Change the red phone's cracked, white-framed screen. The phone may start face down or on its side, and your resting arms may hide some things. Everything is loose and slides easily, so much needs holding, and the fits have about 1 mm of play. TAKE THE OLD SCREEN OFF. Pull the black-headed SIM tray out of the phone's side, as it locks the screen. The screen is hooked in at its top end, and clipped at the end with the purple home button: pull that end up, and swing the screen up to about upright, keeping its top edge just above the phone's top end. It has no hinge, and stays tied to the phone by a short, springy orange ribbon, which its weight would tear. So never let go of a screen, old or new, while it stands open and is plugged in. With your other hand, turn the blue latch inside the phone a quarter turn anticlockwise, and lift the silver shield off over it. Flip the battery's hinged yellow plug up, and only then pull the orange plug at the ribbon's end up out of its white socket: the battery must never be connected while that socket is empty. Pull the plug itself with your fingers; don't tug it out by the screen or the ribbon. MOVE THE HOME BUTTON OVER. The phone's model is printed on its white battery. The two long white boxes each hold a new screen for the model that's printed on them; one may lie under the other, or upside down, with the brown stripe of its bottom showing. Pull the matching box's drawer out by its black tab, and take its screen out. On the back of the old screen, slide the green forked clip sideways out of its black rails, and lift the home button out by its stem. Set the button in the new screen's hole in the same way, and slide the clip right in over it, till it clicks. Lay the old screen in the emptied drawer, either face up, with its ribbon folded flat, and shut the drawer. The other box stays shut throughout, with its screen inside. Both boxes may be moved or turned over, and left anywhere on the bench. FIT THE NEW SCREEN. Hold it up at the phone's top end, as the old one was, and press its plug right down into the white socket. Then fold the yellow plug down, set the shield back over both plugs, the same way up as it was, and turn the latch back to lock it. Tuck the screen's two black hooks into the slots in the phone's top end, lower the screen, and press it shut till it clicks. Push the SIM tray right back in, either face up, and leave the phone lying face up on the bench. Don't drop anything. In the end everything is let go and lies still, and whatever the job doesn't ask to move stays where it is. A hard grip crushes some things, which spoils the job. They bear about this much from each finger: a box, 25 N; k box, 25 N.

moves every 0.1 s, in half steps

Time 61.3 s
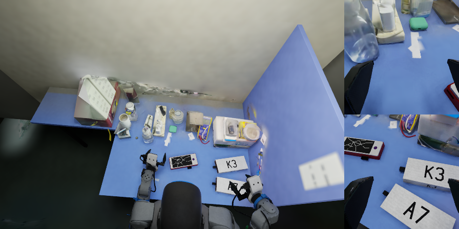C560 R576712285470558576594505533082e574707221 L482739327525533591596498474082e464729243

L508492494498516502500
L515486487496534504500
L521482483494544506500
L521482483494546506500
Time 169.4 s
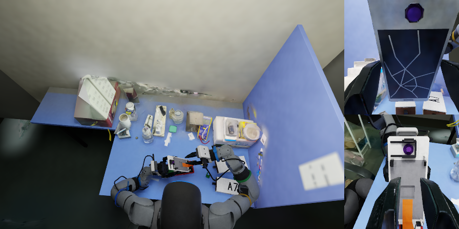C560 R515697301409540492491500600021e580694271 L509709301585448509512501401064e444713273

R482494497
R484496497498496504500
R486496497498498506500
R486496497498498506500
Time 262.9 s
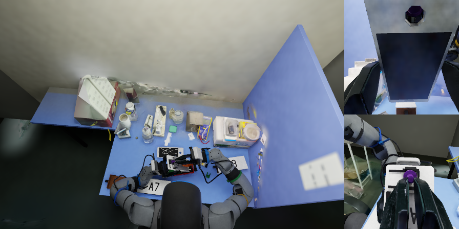C560 R503696300401508488488499599006e577700271 L509708302585448510512500401064e443711274

R500510502498500496500
R500506504500500496500
R500504504500500494500
R498504502501502488500
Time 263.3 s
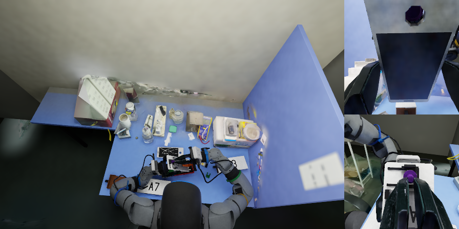C560 R503697300401510487487499599006e577700272 L509708302585449510512500401064e443711274

R498502498501502480500
R498502496503502478500
R496502498501500480500
R498502498498500490500
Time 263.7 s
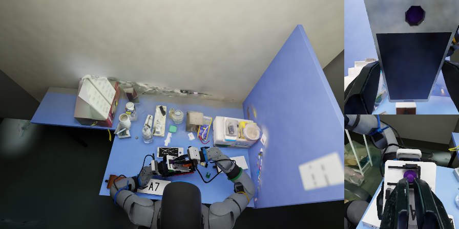C560 R502697300403523488487498599006e578696274 L509708302585448510512500401064e443711274

hold
hold
hold
hold
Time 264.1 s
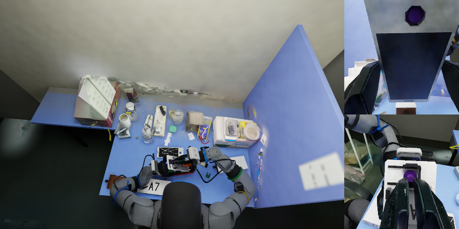C560 R502697300404524488487499599006e578695274 L509708302585448510512500401064e443712274

hold
hold
hold
hold
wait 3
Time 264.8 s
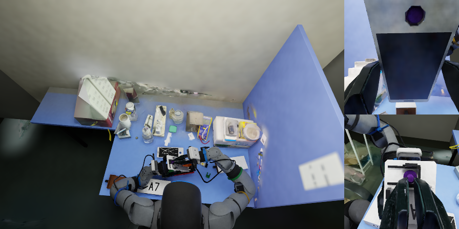C560 R502697300403523488488499599006e578695274 L509708302585448510512500401064e443712274

R500500502500500500511
R500500502500500500511
R500500500500500500507
hold
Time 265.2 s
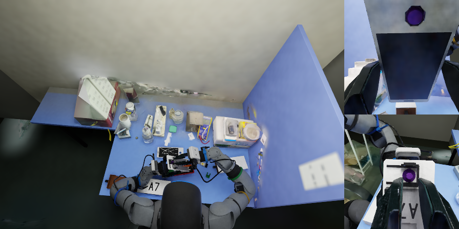C560 R502698300403523489488500599016e578695274 L509708302585448510512500401064e443712274

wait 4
R512488501
R526476503
R524476505
R510482504
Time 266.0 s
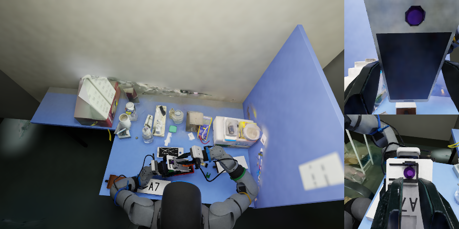C560 R506696300404524488488500599016e579694273 L509708302585448510512500401064e443712274

R502490502
R500494502
R500494502
R500494502
R500496502
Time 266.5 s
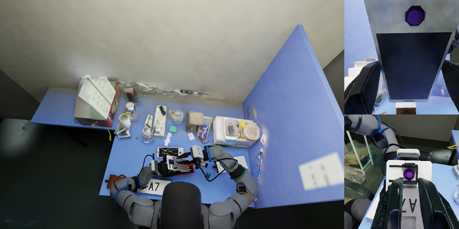C560 R506695301403523488488500599016e579693273 L509708302585448510512500401064e443712274

hold
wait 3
R512502499500502498510
R522506501500504494510
R532510500500504492506
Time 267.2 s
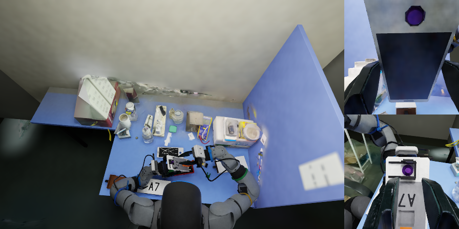C560 R508695301404525490490500599025e581692271 L509708302585448510512500401064e443712274

R532510498498502492500
R534512498498504494500
R534512502498506494500
R524510501500504494500
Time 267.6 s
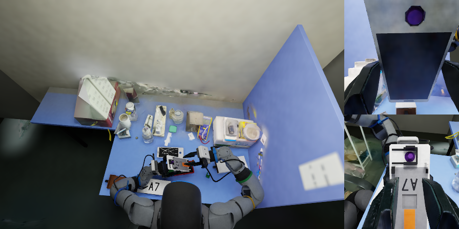C560 R514697301405529492492501600025e583691268 L509708302585448510512500401064e443712274

R518514501500504492500
R518524499497506488500
R522532497497508486500
R522534497497508484500
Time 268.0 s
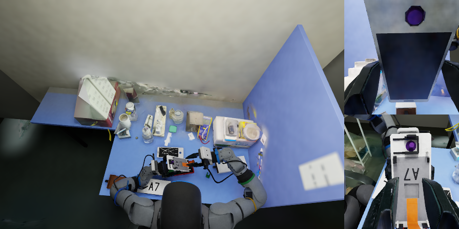C560 R517699300406533493494503600025e584690266 L509708302585448510512500401064e443712274

R522536497499508484500
R518530497499506486500
R520530497499508486500
R520530499499508486500
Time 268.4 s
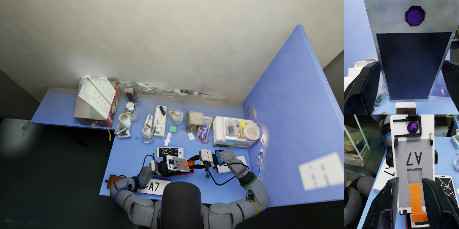C560 R520704299408540496498505600025e586689263 L509708302585448510512500401064e443712274

R524534499499510484500
R522534497499508484500
R524534497497508482500
R518528497499506486500
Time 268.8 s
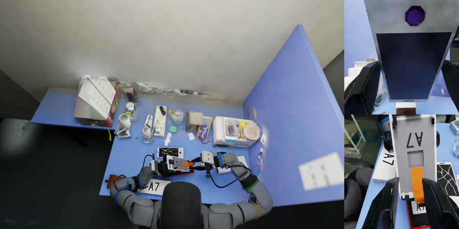C560 R523708299412547500502505600025e587687260 L509708302585448510512500401064e443712274

R520530497497508486500
R522534497497508484500
R524536497497508482500
R526538497497508482500e503504486
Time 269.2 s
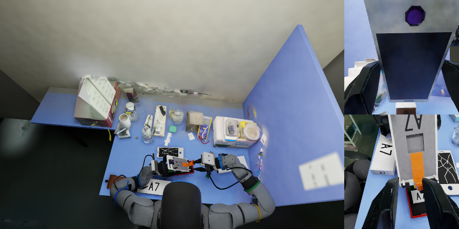C560 R526713298416554502507506600025e588686258 L509708302585448510512500401064e443712274

R526540495495510482500e503504484
R522532497497508486500
R520528497499508486500
R524532497497508484500
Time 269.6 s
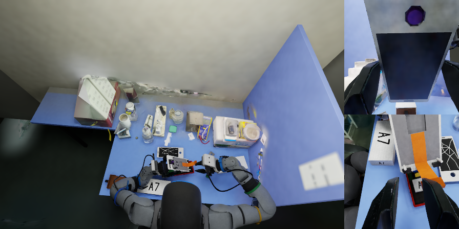C560 R529717297420559505511507599025e588686256 L509708302585448510512500401064e443712274

R526536497497508482500
R526536497497508482500
R528540493495510482500
R524534493495508484500
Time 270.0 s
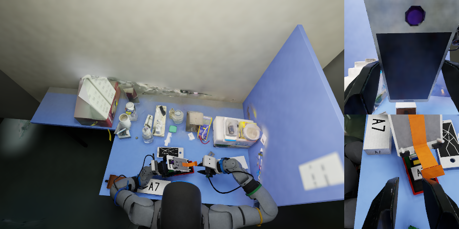C560 R533722297425566508516507598025e588685254 L509708302585448510512500401064e443712274

R524534493495508484500
R524536495497508484500
R528538493497508482500
R528538493495508482500
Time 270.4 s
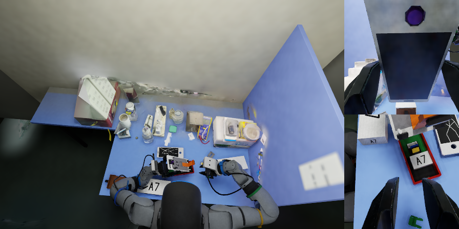C560 R536726297431571510521507598025e589685253 L509708302585448510512500401064e443712274

R528538493495508482500
R524534493495508484500
R526536491495508484500
R526536491495508484500
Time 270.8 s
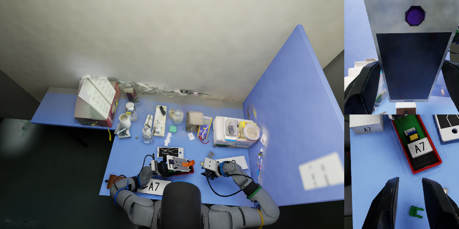C560 R539731296436576512525506596025e589685253 L509708302585448510512500401064e443712274

R528538491495508482500
R530538491495508482500
R529540489495508480500
R528534491495508484500
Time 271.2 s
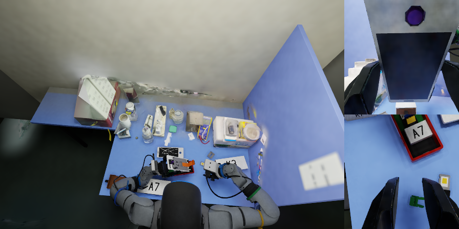C560 R543735296443581513530506595025e589685252 L509708302585448510512500401064e443712274

R526534491495508484500
R528536491495508484500
R529538489495508482500
R525536487495506484500
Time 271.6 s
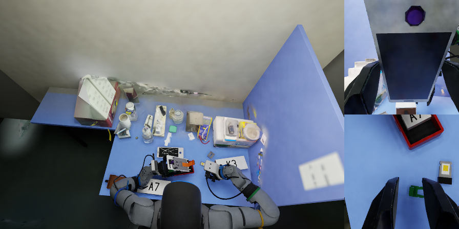C560 R546740295450586514535504594025e589685252 L509708302585448510512500401064e443712274

R524534489495506484500
R522530489495506486500
R520526489497504488500
R518524491497504488500
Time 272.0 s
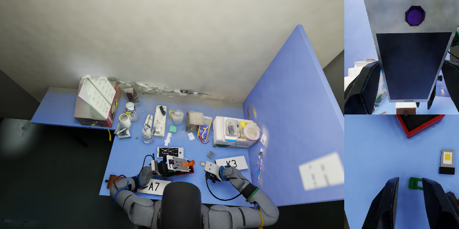C560 R549743294456588515538503593025e589686252 L509708302585448510512500401064e443712274

R516524491497504488500
R516524491495504488500
R516520491498502490500
R516520491498502492500
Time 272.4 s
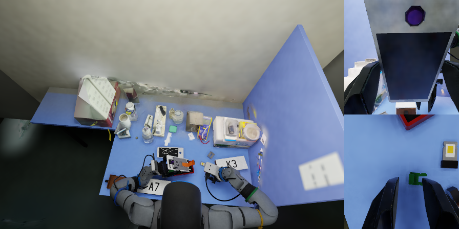C560 R550746294460590515540503592025e589687252 L509708302585448510512500401064e443712274

R516518493498502492500
R514518491498504492500
R512516491498502492500
R512516491498502492500
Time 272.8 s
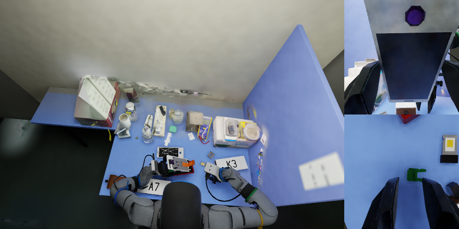C560 R552747294463592515541502591025e589687252 L509708302585448510512500401064e443712274

R512516491498502492500
R512514493498502492500
R512514493498502492500
R510514492498500494500e498512496
